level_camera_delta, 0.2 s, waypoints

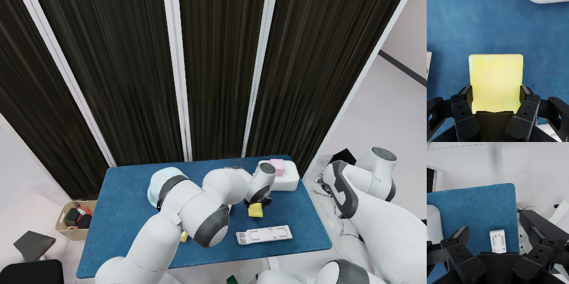R 521 816 429, 0 100 0, 0 0 -100, 85. L 238 1058 552, -1 100 -1, 100 1 -3, 62. Camera 1106, 1 72 69, 100 -2 0

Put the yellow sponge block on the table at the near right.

R500500500 L511505505501499500501
